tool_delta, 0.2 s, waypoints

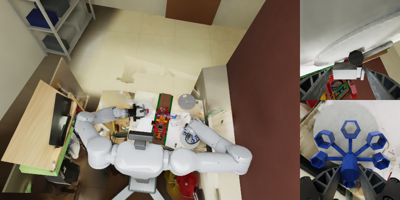R 350 1274 415, 18 97 18, -70 0 71, 27. L -20 1323 600, 90 40 19, -5 -34 94, 59. Camera 1355, 2 88 48, 100 -2 0

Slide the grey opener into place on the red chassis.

R512496506500500500473 L500500500500500500499
